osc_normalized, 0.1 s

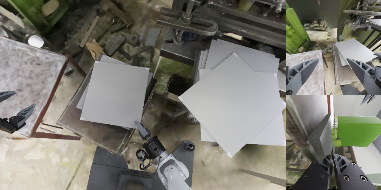R 378 36 60, 70 71 -5, 4 3 100, 2. L 357 412 255, 76 -28 -59, -36 -93 -1, 79. Camera 297 -1 837, 25 5 -97, 18 -98 0

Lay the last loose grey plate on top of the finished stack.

[0.000, 0.000, 0.000, 0.000, 0.000, 0.000, 1.00, 0.000, 0.000, 0.000, 0.000, 0.000, 0.000, -1.00]
